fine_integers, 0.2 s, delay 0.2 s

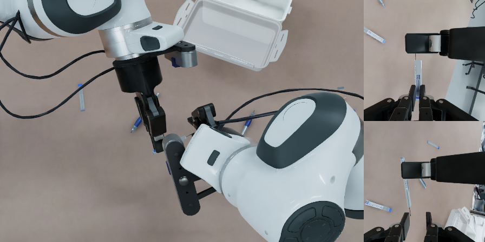R 285 -38 172, 64 30 -70, 66 24 71, 29. L 252 32 171, -66 -24 -72, -65 -30 70, 10. Camera 0 -3 799, 43 -1 -90, 0 -100 1
28496,-3827,17235,14576,21358,9253,2884,25167,3211,17090,20502,-13540,-5966,967

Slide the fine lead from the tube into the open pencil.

27268,-4169,16232,14669,21330,9115,1632,25273,2870,17082,20414,-13491,-6012,832
